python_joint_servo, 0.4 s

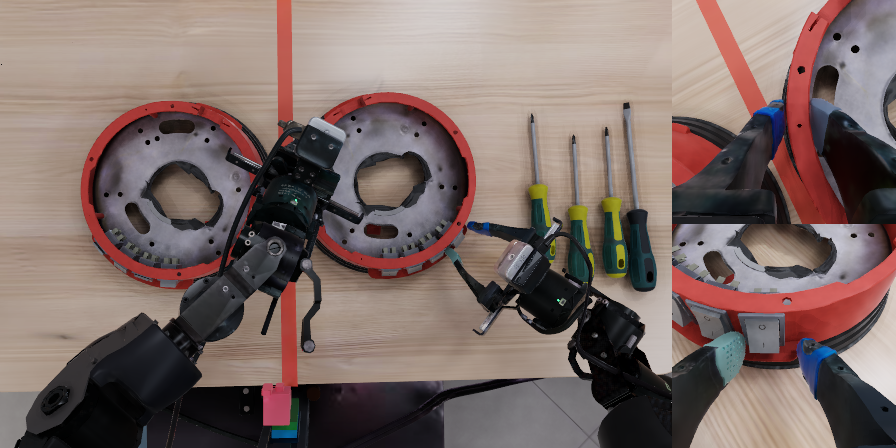R joints 21 49 -68 39 25 33 46, 271 -224 53, 53 68 -51, 78 -62 -1, 36. L joints -38 -2 66 52 -35 22 31, 389 -37 65, 63 -22 -75, -45 -89 -12, 13. Camera 296 -39 808, 0 -4 -100, -2 -100 4
right.servo_j([0.366, 0.856, -1.178, 0.675, 0.437, 0.577, 0.809])
right.gripper.move(0.036)
left.servo_j([-0.661, -0.027, 1.144, 0.907, -0.609, 0.385, 0.548])
left.gripper.move(0.013)

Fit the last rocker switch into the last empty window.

right.servo_j([0.198, 1.009, -1.124, 1.004, 0.634, 0.400, 0.613])
right.gripper.move(0.027)
left.servo_j([-0.644, -0.016, 1.149, 0.909, -0.624, 0.362, 0.561])
left.gripper.move(0.000)
